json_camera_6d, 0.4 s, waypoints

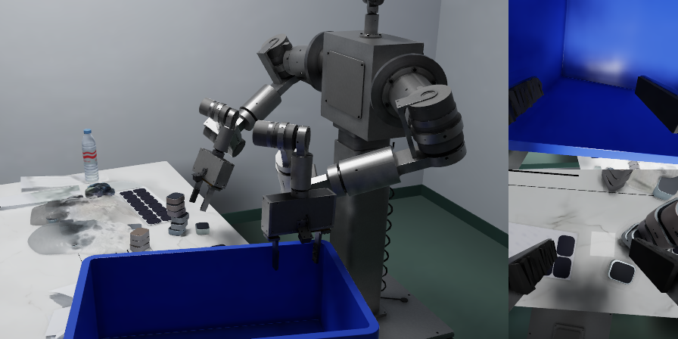R -181 109 1950, -37 92 10, -50 -29 81, 74. L 97 213 1408, -3 94 34, -93 9 -35, 96. Camera 911, 0 -94 -34
{"right": {"position": [-0.181, 0.109, 1.950], "rotation": [-0.779, -0.253, -0.574, -0.504, -0.293, 0.813], "gripper": 0.074}, "left": {"position": [0.097, 0.213, 1.408], "rotation": [0.359, 0.328, -0.874, -0.933, 0.093, -0.348], "gripper": 0.096}}

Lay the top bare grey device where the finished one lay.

{"right": {"position": [-0.182, 0.093, 1.923], "rotation": [-0.745, -0.238, -0.623, -0.562, -0.279, 0.779], "gripper": 0.073}, "left": {"position": [0.097, 0.213, 1.408], "rotation": [0.359, 0.328, -0.874, -0.933, 0.094, -0.348], "gripper": 0.096}}
